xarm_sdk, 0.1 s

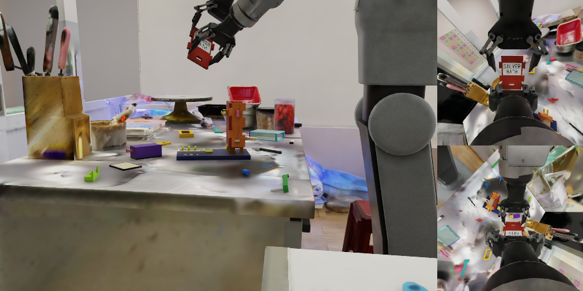R 505 -108 325, 37 27 -89, 70 54 46, 101. L 518 -83 278, 70 -43 -57, -70 -54 -46, 70. Camera 256 1110 236, 17 -97 -18, -99 -17 0
right.set_servo_cartesian([505.2, -107.8, 324.9, 152.5, 0.6, 127.5])
right.set_gripper_position(840)
left.set_servo_cartesian([518.3, -83.3, 277.9, -141.3, -42.8, -81.0])
left.set_gripper_position(587)

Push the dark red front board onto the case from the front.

right.set_servo_cartesian([511.6, -102.5, 310.4, 152.8, 0.9, 127.9])
right.set_gripper_position(843)
left.set_gripper_position(251)
